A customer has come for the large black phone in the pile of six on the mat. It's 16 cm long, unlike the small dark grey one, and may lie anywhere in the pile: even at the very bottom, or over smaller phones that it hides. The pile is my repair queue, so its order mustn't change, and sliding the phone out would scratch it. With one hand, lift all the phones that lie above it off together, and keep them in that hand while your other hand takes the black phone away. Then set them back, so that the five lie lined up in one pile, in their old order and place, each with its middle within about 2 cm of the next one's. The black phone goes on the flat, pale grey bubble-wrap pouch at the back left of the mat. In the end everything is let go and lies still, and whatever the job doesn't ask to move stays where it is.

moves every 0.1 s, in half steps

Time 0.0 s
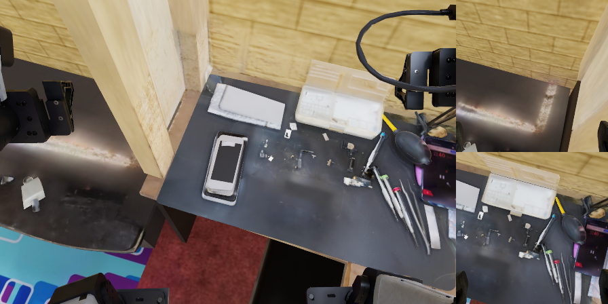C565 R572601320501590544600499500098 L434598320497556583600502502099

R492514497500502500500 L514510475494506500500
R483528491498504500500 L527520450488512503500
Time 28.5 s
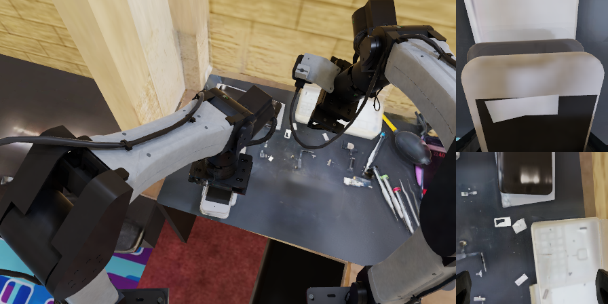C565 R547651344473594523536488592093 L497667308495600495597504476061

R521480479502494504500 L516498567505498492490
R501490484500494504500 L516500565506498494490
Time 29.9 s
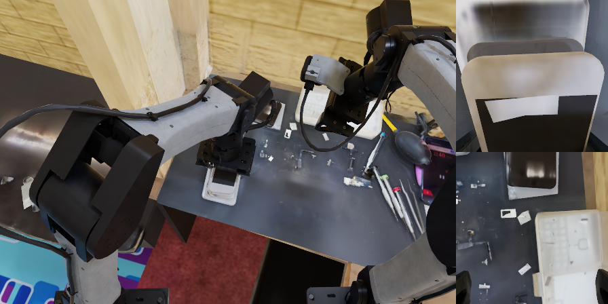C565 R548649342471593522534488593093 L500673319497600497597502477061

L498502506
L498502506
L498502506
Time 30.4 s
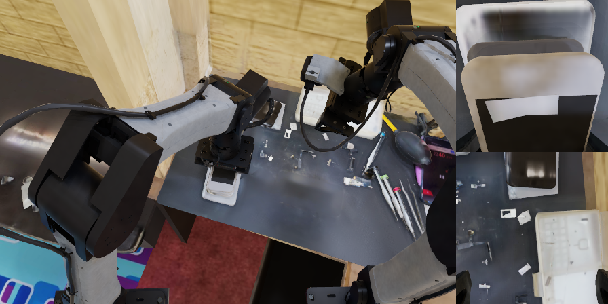C565 R548649342471593522534488593093 L499673320497600498597502478061

hold
hold
hold
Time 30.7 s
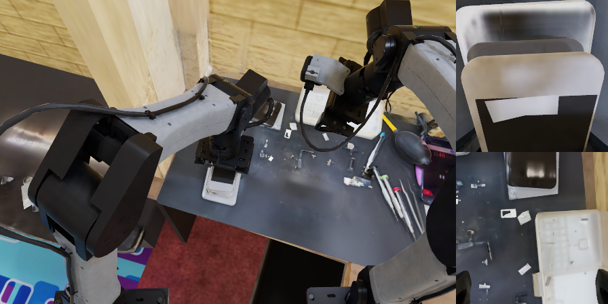C565 R548649342471593522534488593093 L499673320498600498597502478061

L500500498500500500526
L500500500500500500526
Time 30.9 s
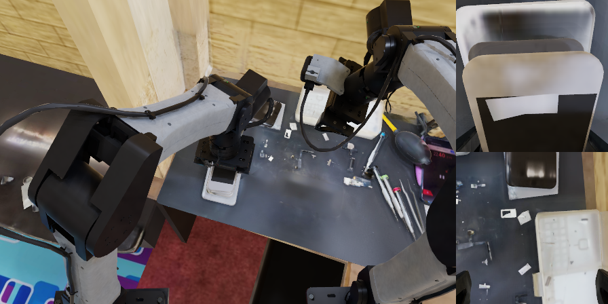C565 R548649342471593522534488593093 L499673320498600498597502477074

L500500500500500500521
hold
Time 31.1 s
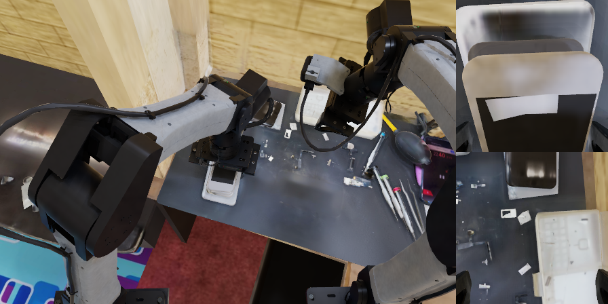C565 R548649342471593522534488593093 L499673320498600498597502477085

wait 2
L506484506504500498500
L511466513508500495500
L509460511506500498500
L507454510
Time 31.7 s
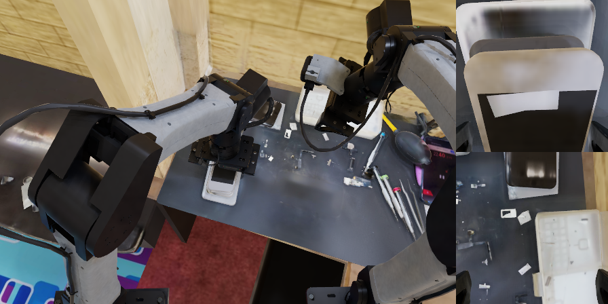C565 R548649342471593522534488593093 L499673319497600497597502477085

L507438508506500498500
L504426506504500498500
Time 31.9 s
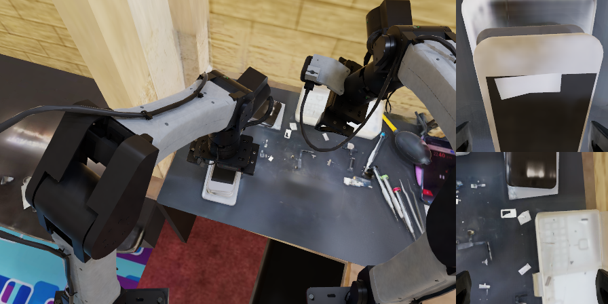C565 R548649342471593522534488593093 L498670318496600495597503477085

L511398521506500496500
L518378537510500493500
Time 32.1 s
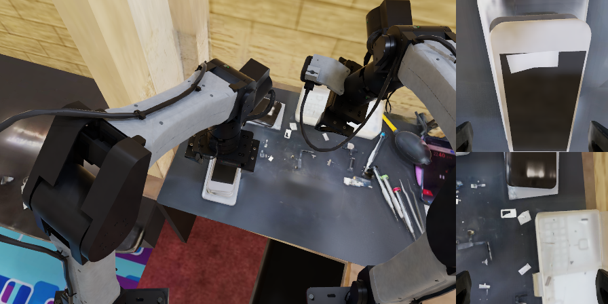C565 R548649342471593522534488593093 L498663318494600493597504477085

L519404539511500491500
L514442529512500493500
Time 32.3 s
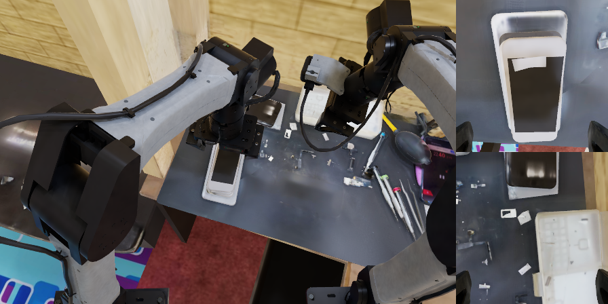C565 R548649342471593522534488593093 L500657321496600495597503478085

L507472512506500496500
L505478508506500498500
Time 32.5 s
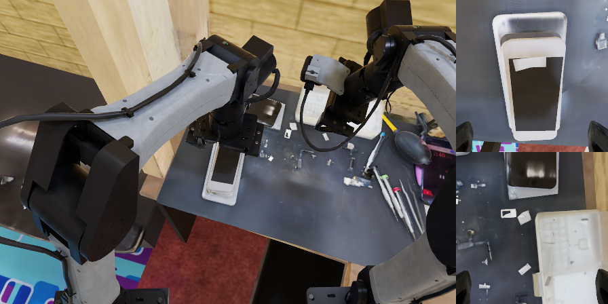C565 R548649342471593522534488593093 L500656322496600496597503478085

L505478508506500498500
L505478508506500498500
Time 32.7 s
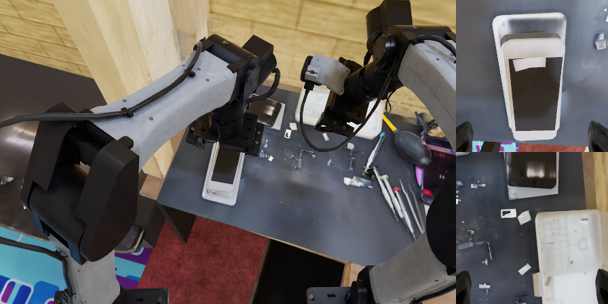C565 R548649342471593522534488593093 L500656322496600496597503478085

L505480508506500498500
L504484506
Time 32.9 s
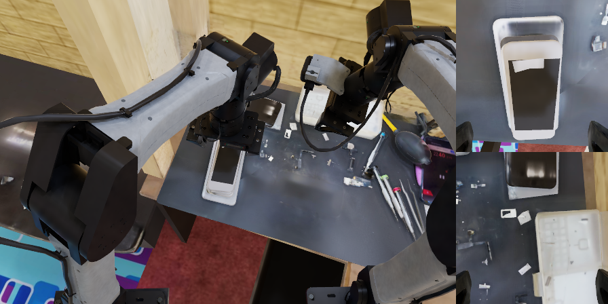C565 R548649342471593522534488593093 L500655322497600497597502478085

L502488502
L502494500
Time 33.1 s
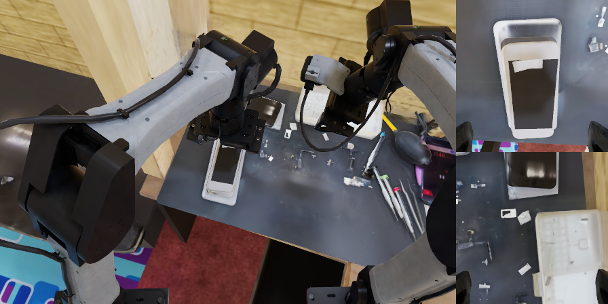C565 R548649342471593522534488593093 L500654323498600498597502478085

hold
hold
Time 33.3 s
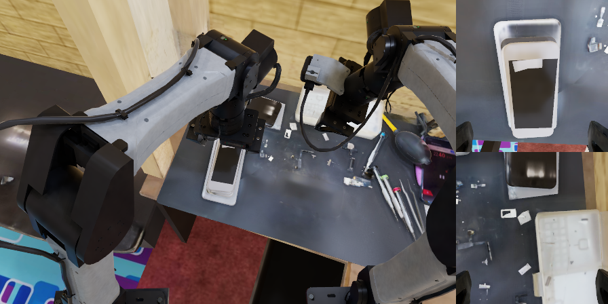C565 R548649342471593522534488593093 L500654323498600498597501478085

hold
hold
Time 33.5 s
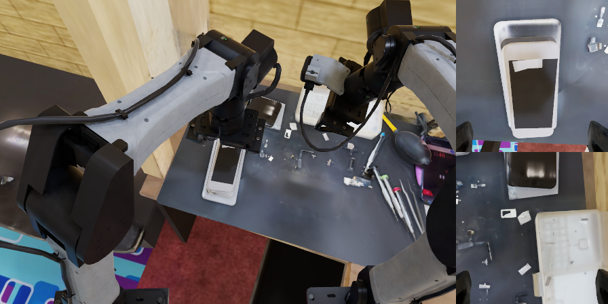C565 R548649342471593522534488593093 L500654323498600498597501478085

hold
hold
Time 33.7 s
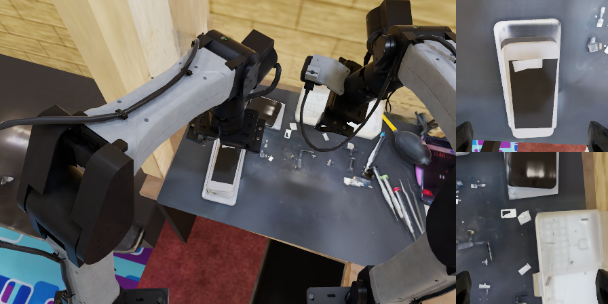C565 R548649342471593522534488593093 L500654323498600498597501478085

hold
hold
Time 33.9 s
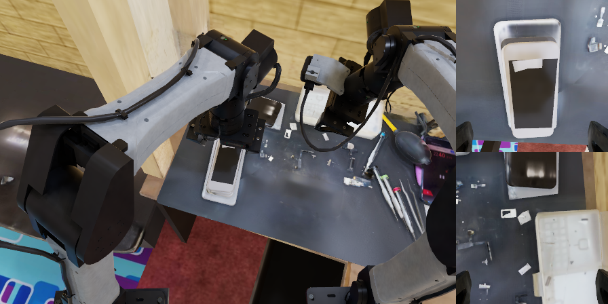C565 R548649342471593522534488593093 L500654323498600498597501478085

hold
hold
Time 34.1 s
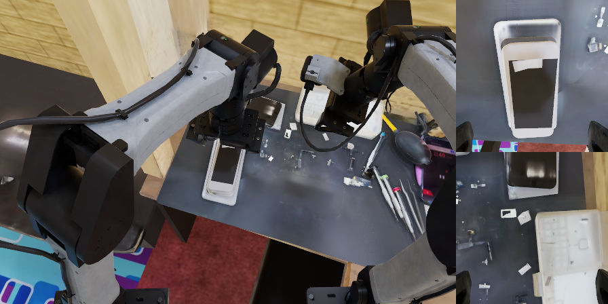C565 R548649342471593522534488593093 L500654323498600498597501478085

hold
hold
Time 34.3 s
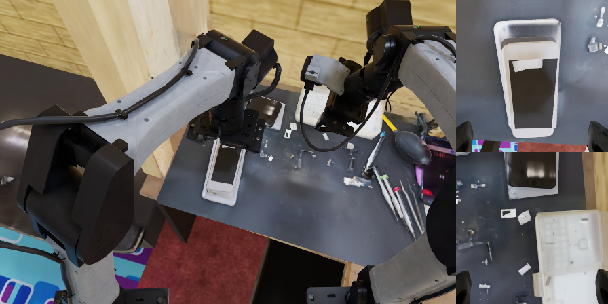C565 R548649342471593522534488593093 L500654323498600498597501478085

done
